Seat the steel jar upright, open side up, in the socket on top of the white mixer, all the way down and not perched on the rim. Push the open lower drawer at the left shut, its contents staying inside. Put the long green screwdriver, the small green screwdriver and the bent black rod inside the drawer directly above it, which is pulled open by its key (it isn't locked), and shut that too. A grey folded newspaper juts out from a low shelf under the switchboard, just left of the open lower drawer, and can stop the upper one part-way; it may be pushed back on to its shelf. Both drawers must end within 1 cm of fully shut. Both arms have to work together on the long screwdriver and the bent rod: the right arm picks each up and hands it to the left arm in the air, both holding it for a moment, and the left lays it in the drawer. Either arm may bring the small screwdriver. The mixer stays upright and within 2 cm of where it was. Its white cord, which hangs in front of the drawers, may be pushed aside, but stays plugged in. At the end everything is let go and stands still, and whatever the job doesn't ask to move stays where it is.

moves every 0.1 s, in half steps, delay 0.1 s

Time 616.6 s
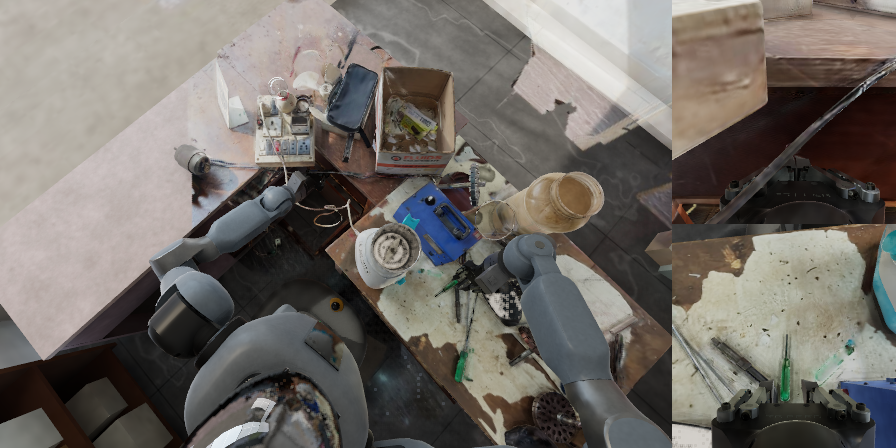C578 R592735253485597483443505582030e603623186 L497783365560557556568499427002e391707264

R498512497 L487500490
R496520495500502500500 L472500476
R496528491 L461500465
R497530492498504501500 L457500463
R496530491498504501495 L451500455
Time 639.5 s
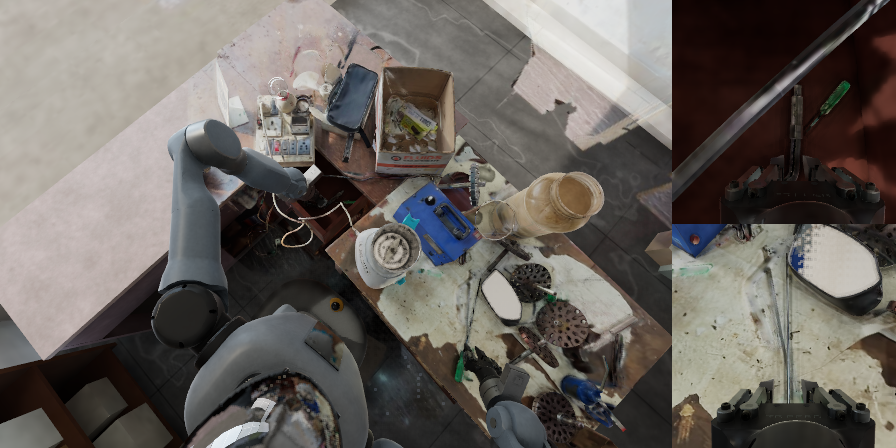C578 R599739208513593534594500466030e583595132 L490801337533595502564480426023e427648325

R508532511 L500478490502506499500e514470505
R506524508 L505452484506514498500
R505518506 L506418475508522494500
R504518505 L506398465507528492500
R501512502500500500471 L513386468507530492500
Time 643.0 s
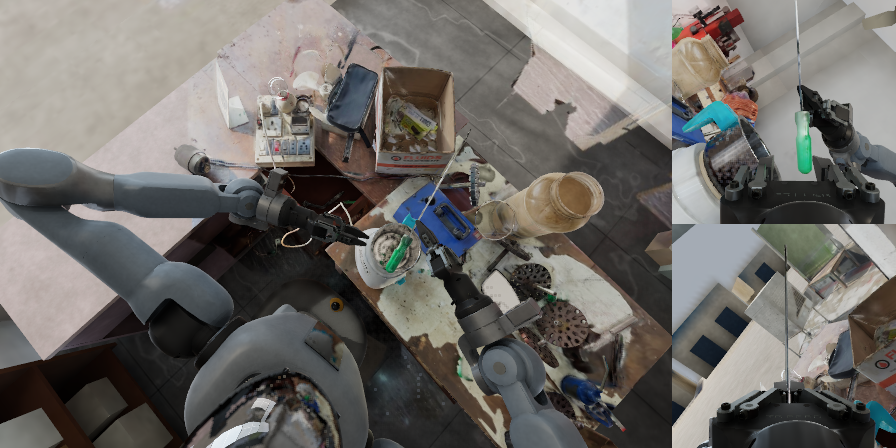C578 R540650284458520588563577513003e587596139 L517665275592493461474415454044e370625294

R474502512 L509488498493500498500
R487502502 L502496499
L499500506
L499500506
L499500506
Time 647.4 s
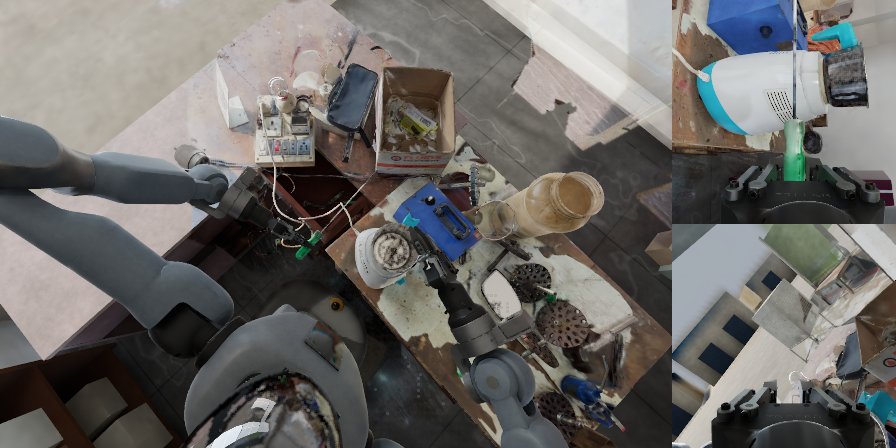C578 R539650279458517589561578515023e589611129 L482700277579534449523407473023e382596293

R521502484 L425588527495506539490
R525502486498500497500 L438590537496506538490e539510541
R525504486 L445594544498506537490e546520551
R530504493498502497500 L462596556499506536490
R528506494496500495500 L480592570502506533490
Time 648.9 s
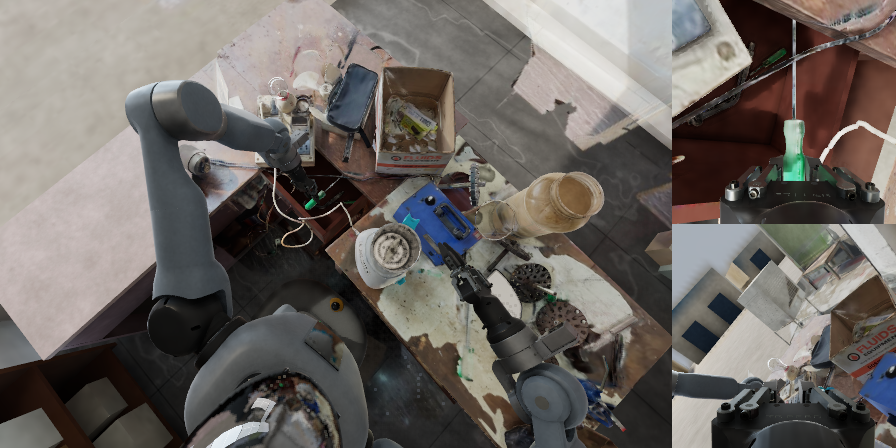C578 R555653272456528585567573511023e585632118 L484759326535585460572448454023e431614323

R528508497496500495500 L500594507524496502490e528544511
R528508497496500495500 L502592496524496505490
R523508498 L510588490522496506490
R519506498498500497500 L515584486519498508490
R514506499e500480503 L519578488517498510490e516562505
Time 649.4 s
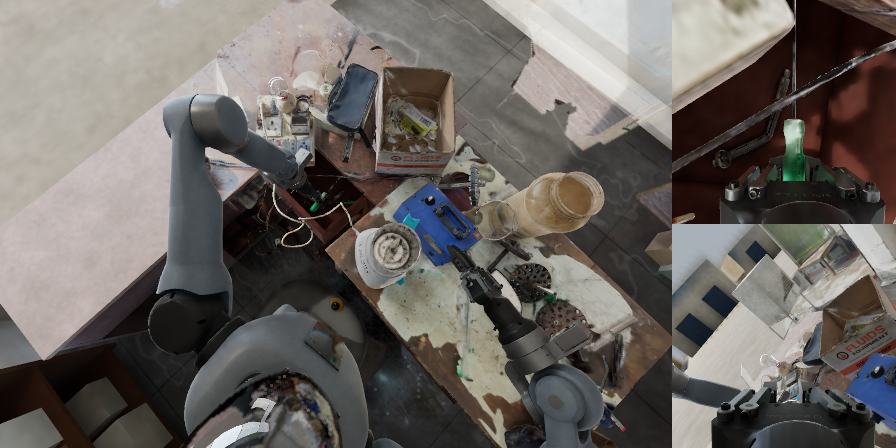C578 R560655271455531584569572510023e585632118 L486785330532594485576465446023e439627326

R514508499498500497500 L518574491517498510490e508564504
R513508498 L516554495515498506490
R513506498498502497500 L511540494509498506490
R514506499e497464502 L510528497507498502490e500530500
R514506499498500497500e496444505 L507524500507500502490e490530500
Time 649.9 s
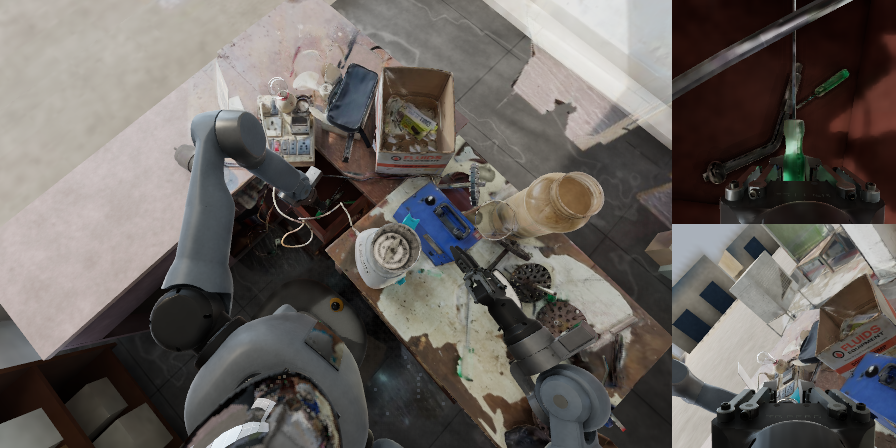C578 R561655270455532584570571510023e585628118 L489799328525597496579477443023e444639326

R513508498 L504514502
R508506501 L504504502
R506504501 L504498505
R504504499 L502498503
R504504499
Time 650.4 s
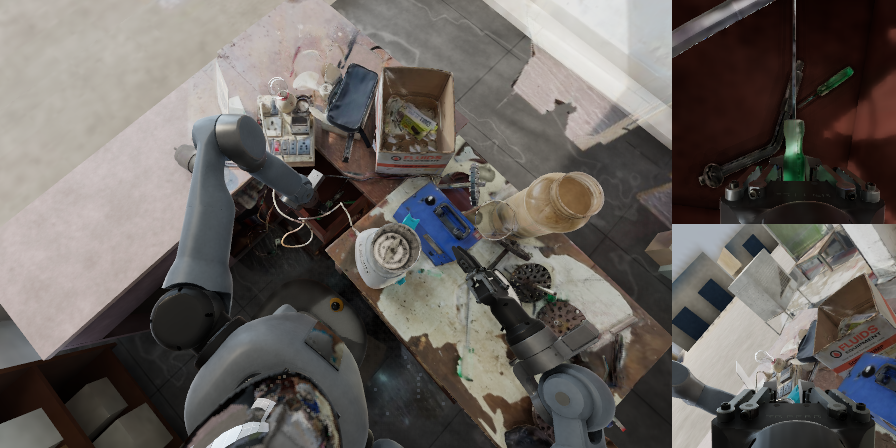C578 R562655270456533583571570509023e585622119 L489800328525597498579478443023e443642326

R504504499
R503502500
hold
hold
hold
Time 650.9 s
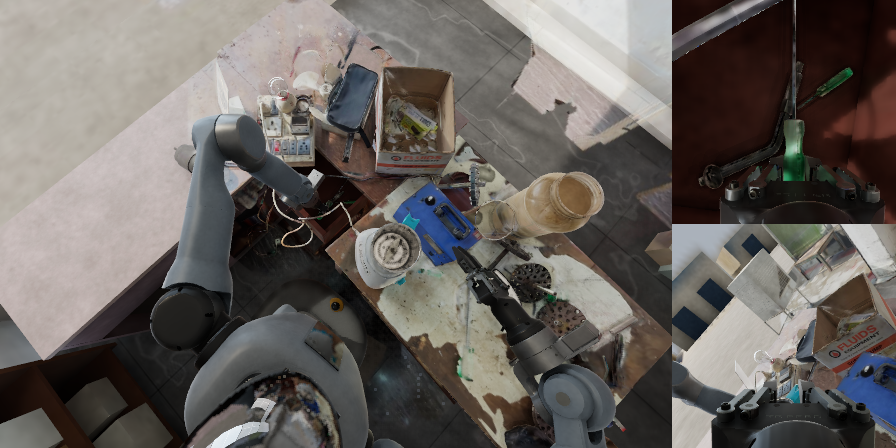C578 R563656270456534583571570509023e585623119 L489800328525597498579478443023e443642326

L500500500500500500514
L500498500500500500513
L500498500500500500511
hold
L492476499e471484502
L484454499e454464502
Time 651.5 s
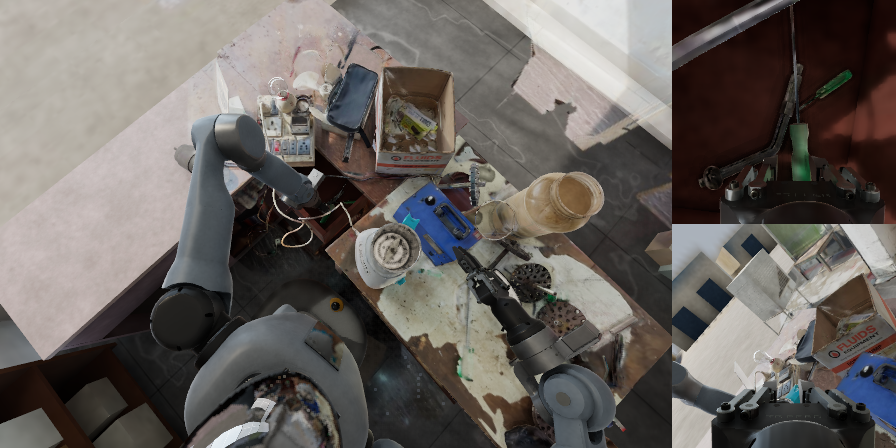C578 R563656270456534583571570509023e585623119 L489798329525597498579479443035e440638326

L478420501503500500500
L473398498506502501500
L467388492508502501485
L462388486513502500485e402418473
L461390482515502496477e384430462
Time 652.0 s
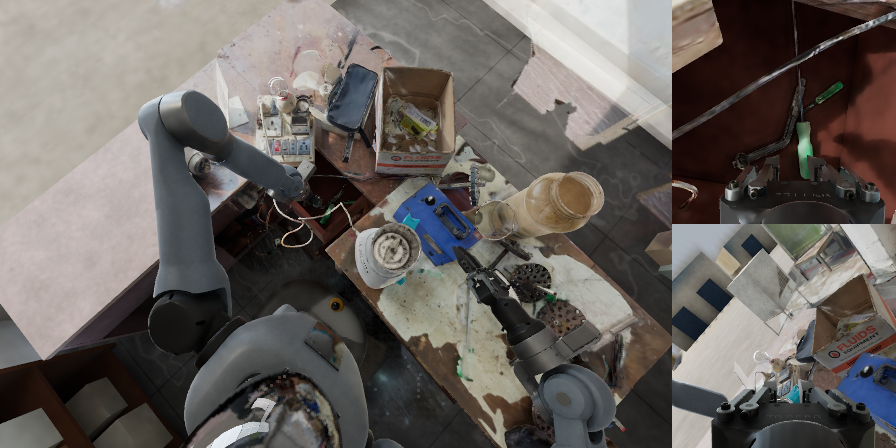C578 R563656270456534583571570509023e585623119 L481773331524597507579485440023e422621323

L460392477515500494484
L457416473514498495483
L454438465511498494492
L445462461508498497500e419480453
L443476458504496499500e436484458
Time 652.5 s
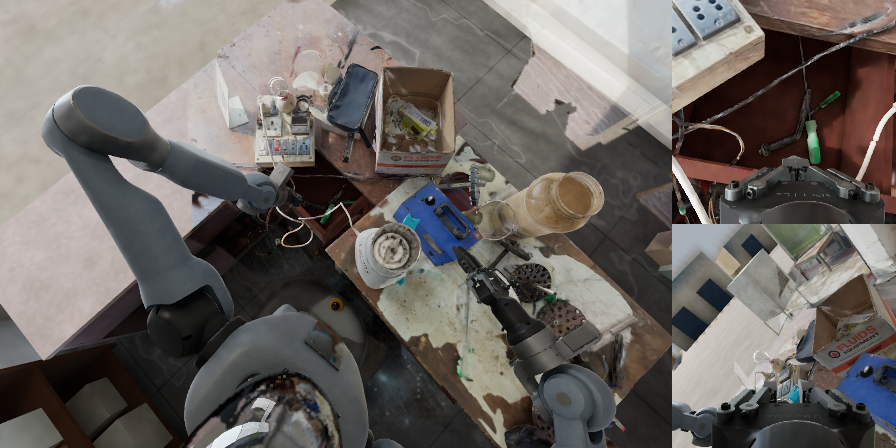C578 R563656270456534583571570509023e585623119 L469755327527594519579489439000e400609313

L452506466504498499500
L464530475
L471552484501500502500
L484560495503500500500
L503544510
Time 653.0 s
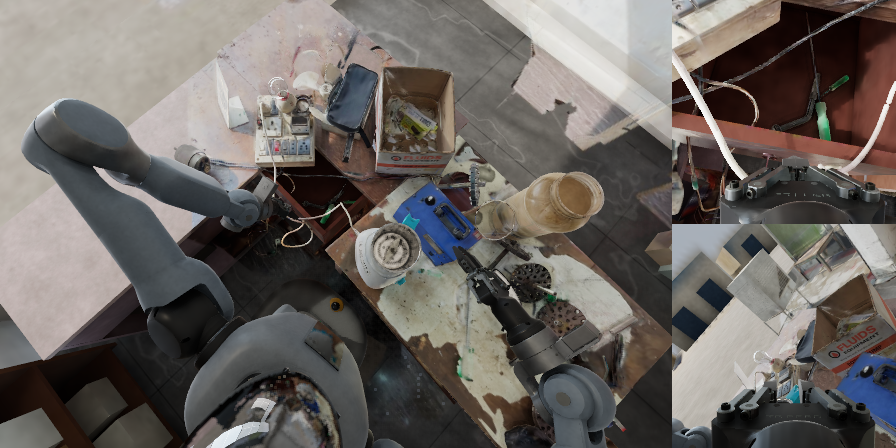C578 R563656270456534583571570509023e585623119 L460761321529593524579491439000e392614310

L514530522e496540508
L528524534e510534513
L535526539
L545528549503498498500
L551532554505498496500
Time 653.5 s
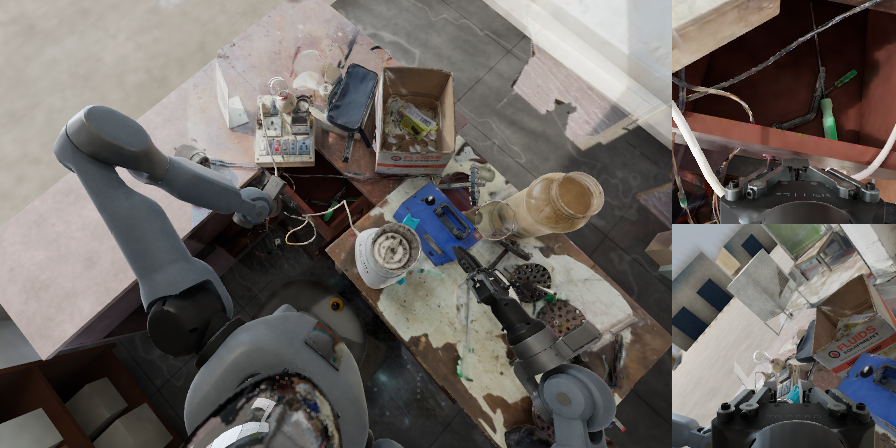C578 R563656270456534583571570509023e585623119 L467769328528593523580491440000e397625315

L551534554506498495500
L552536556508498494500
L553538553511498492500
L553538553514498489500
L553536550515500486500e538554514
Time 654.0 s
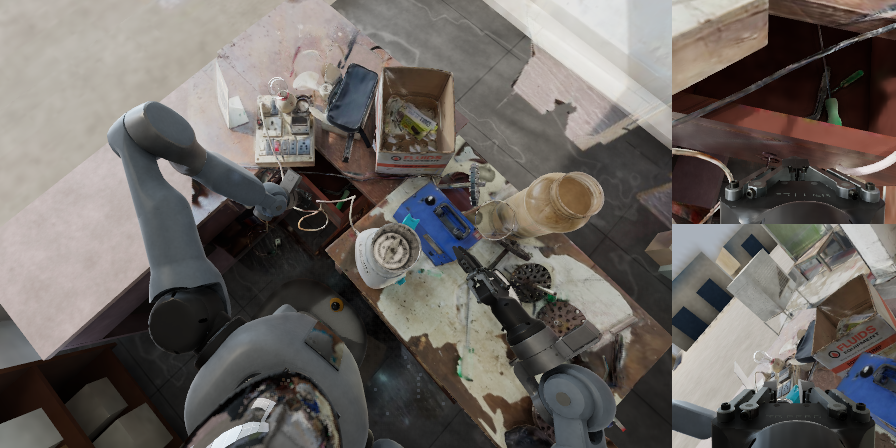C578 R563656270456534583571570509023e585623119 L480779340533589531580490441000e412634323

L552538549516500485500e537558509
L553534553519500486500
L555530553520502487500
L558520557524504489500
L556514558526506491500
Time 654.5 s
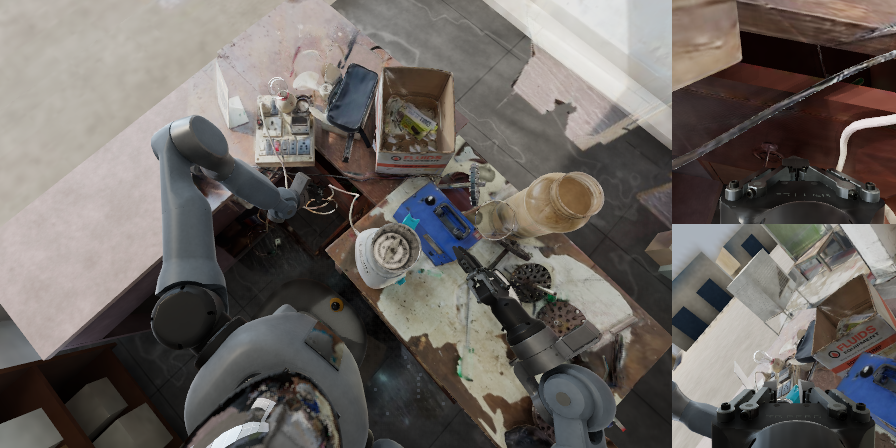C578 R563656270456534583571570509023e585623119 L493787352544578545578492438000e423647325

L547508549521506494500
L536504541516506498500
L527502530512504499500
L522500523509502498500
L519498518507502500500
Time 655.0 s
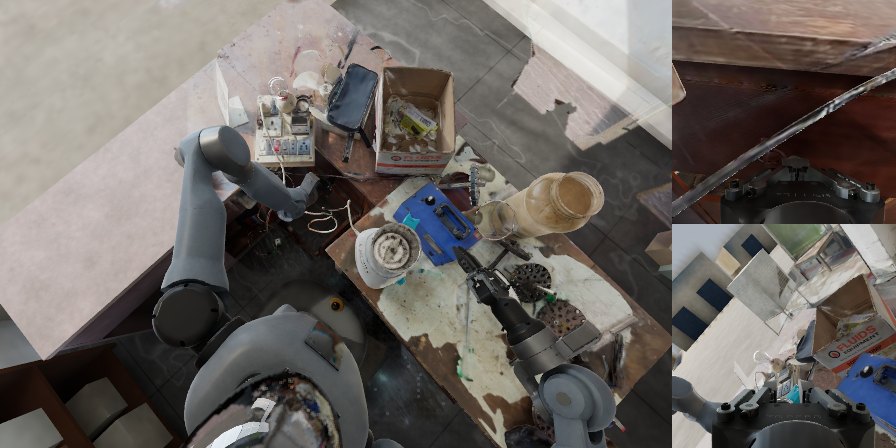C578 R563656270456534583571570509023e585623119 L501789360548570552575498434000e431653325

L518498517506502501500
L512498513
L508498507
L505498504
L504498502
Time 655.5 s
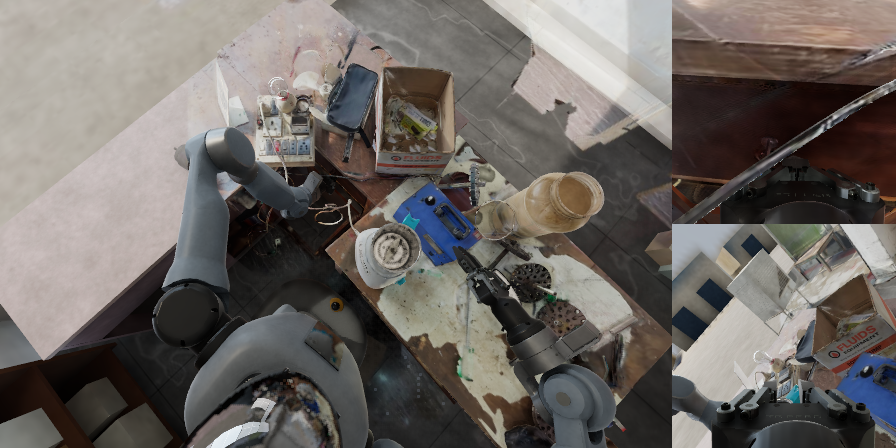C578 R563656270456534583571570509023e585623119 L503789362548570553575500434000e433654325

L504498502
L504498502
L504498502
L504498502
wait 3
L491490482498502497500
L478482464494502495500
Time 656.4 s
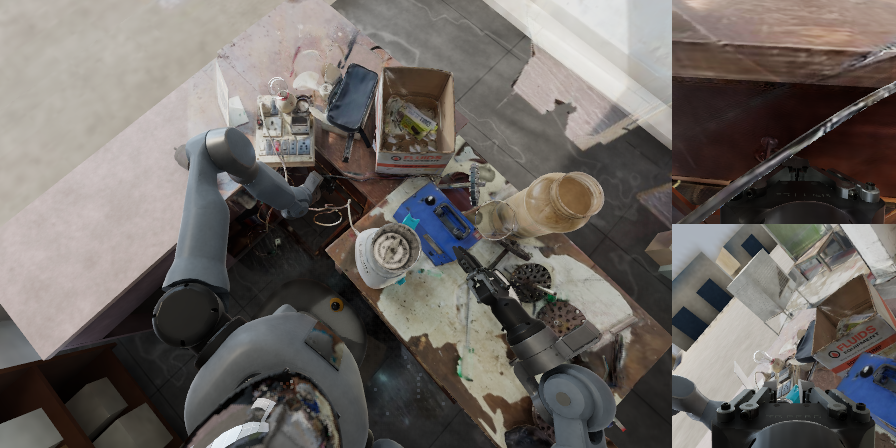C578 R563656270456534583571570509023e585623119 L504788362549569553574499433000e432653325

L450472437489504496500
L436462415486506495500
L431446415490508493500
L435432424494510492500e377454473
L433426435498510491500e357458457
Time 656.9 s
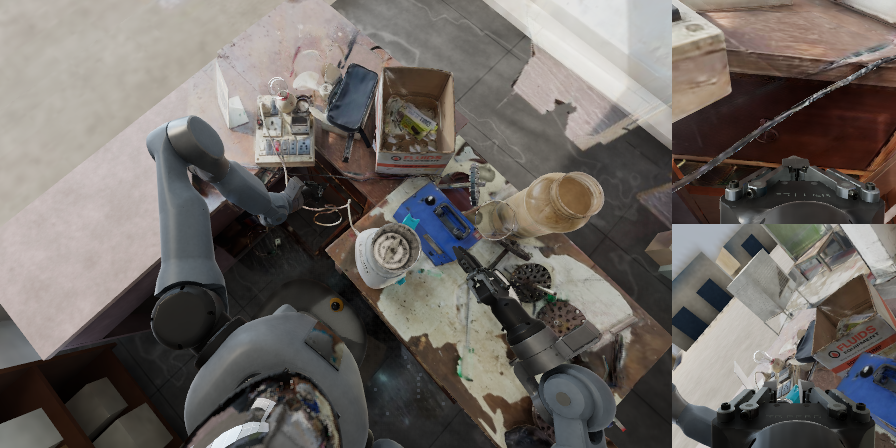C578 R563656270456534583571570509023e585623119 L490774346558568546569490428000e411643321

L435420444502508489500
L443418441506510491514
L446418438508510494507e335482384
L453420435512508499513e295534304
L461418435514508499508
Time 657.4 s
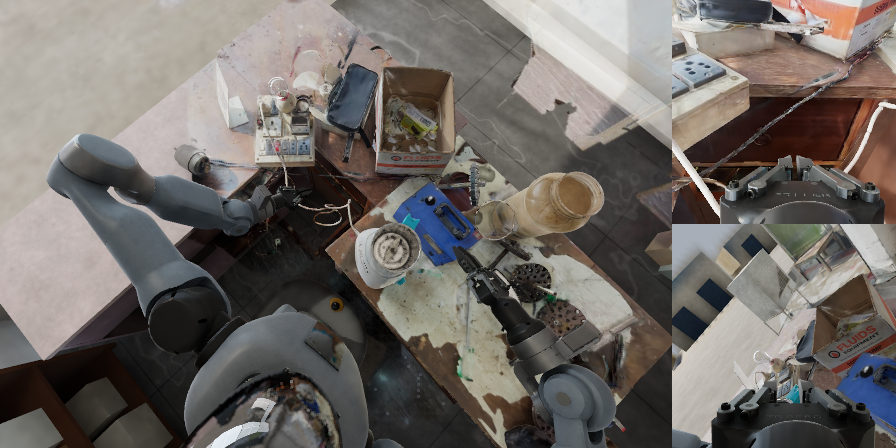C578 R563656270456534583571570509023e585623119 L474752333565561545560495420008e376637299

L486434448512506496511
L487452472510500497507e462504413
L496482478
L496500485
L500502493
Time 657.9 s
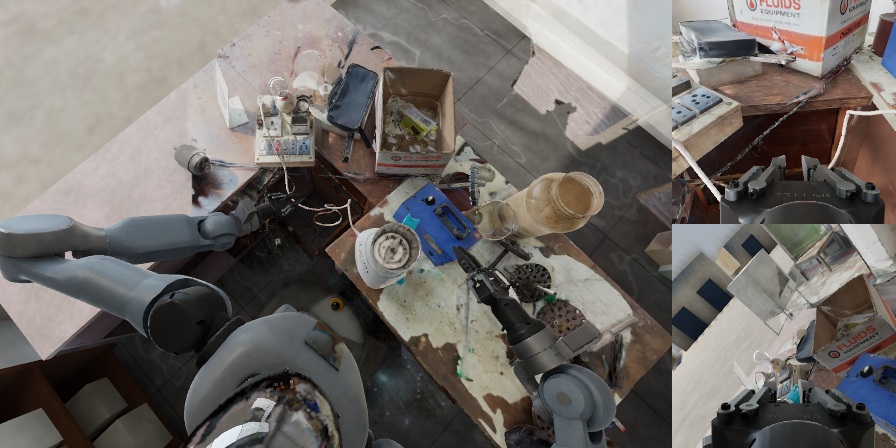C578 R563656270456534583571570509023e585623119 L472742326568556548558500418019e355643269

L498504491
L497504492
L497504492
L499502496
hold
hold
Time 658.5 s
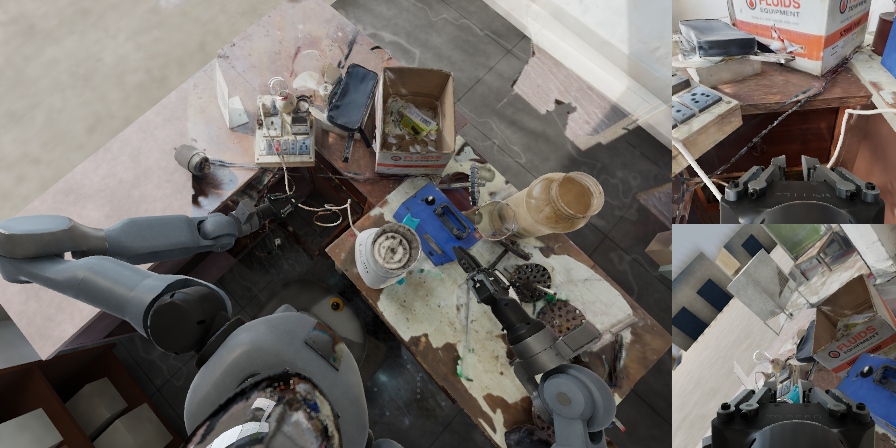C578 R563656270456534583571570509023e585623119 L472742326567556548558500418019e355643269

hold
hold
hold
hold
hold
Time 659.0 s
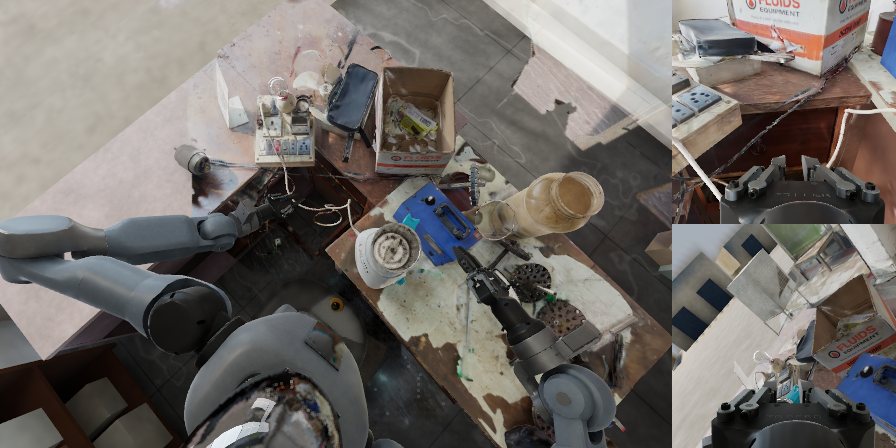C578 R563656270456534583571570509023e585623119 L472742326567557547558500418019e355643269

hold
hold
hold
hold
hold
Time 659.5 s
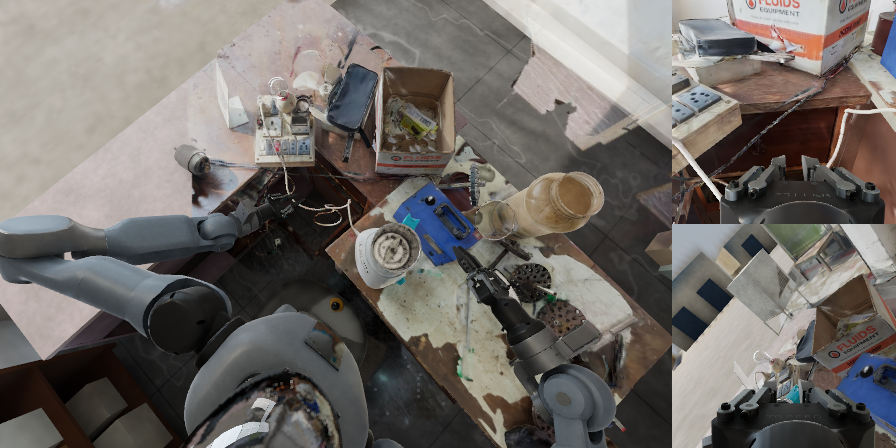C578 R563656270456534583571570509023e585623119 L472742325567557547558500418019e355643269

done
